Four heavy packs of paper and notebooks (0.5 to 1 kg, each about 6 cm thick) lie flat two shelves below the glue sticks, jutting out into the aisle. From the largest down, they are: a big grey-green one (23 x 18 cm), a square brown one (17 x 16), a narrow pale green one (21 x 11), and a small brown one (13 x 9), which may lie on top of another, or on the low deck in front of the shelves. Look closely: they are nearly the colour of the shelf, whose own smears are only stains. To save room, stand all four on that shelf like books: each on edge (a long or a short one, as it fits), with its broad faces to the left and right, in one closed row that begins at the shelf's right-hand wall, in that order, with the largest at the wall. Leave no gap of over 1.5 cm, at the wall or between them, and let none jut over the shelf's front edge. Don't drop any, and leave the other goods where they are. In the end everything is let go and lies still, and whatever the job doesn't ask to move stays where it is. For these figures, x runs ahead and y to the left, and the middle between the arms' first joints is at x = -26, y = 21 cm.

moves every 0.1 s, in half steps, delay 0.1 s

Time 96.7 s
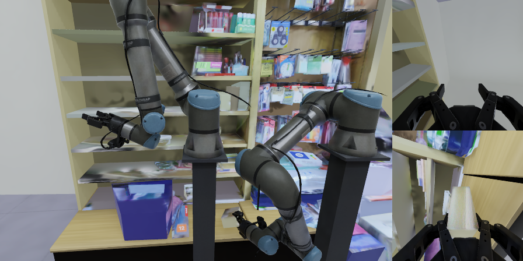C514 R557702498472531591523594475064 L383537462407467517483497401087

R498496506498498500490
R498496504
R498496504498498500490
R498496504
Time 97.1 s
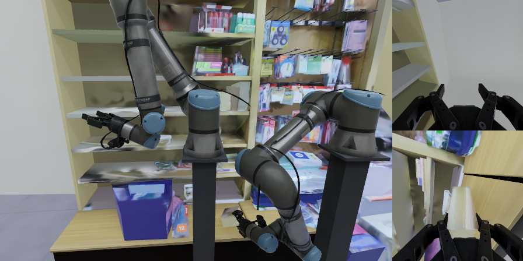C514 R557701499471532590524594474064 L383537462407467517483497401087

R498498506498498498490
R498498504
R498498504
R498496504
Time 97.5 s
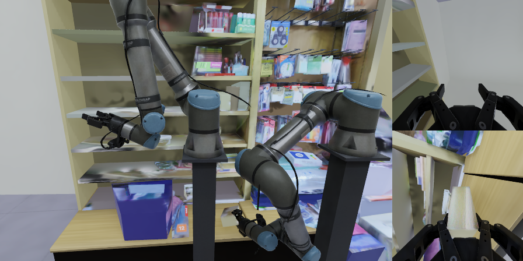C514 R556701500471533590525593473064 L383537462407467517483497401087

R498496506498498500490
R498496504
hold
hold
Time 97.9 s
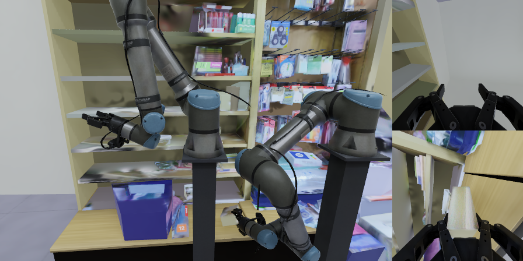C514 R556700501470534589525593473064 L383537462407467517483497401087

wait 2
R494496500
R480484499494502500490
R458466496488504501490
R436444497482504503490
R416424500480502505490
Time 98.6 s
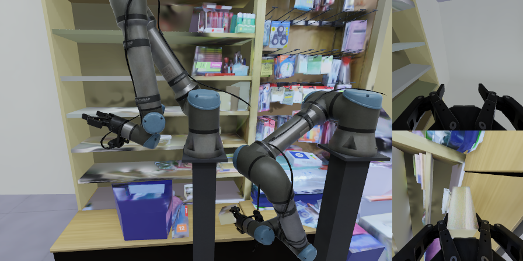C514 R552696501471538588525592468064 L383537462407467517483497401087

R402398507478500505490
R389370514476496509490
R382340528475492513490
R382312542479486517490
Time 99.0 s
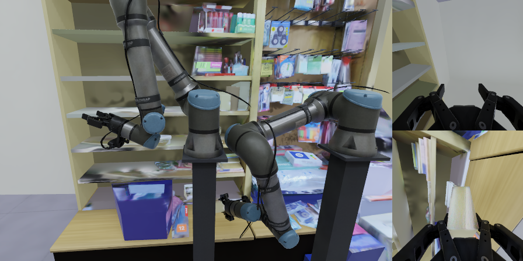C514 R534677502469549581521587455064 L383537462407467517483497401087

R389282556485482521490
R402256567493478526490
R424234578500478530490
R448218585510476531490
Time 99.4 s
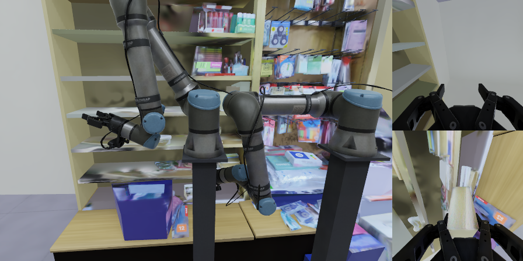C514 R515637512453551572515585450064 L383537462407467517483497401087

R478210587520478531490
R506214582527478529490
R528226576531482530490
R547248564533486526490
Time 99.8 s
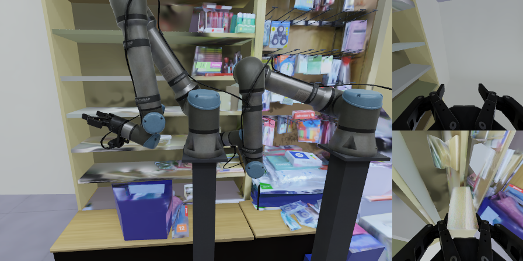C514 R512586528435531569505593463064 L383537462407467517483497401087

R556282549535490522490
R558320535531494518490
R549366524525496513490
R531416514516498509490
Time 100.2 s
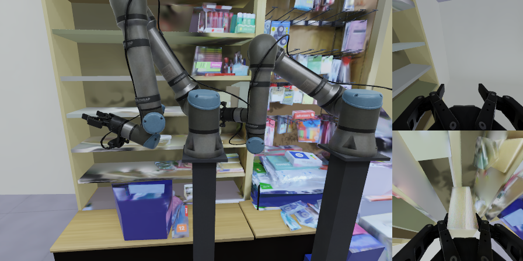C514 R522548537428508569494598482064 L383537462407467517483497401087

R514462505508500504490
R502488500
R500496500
hold
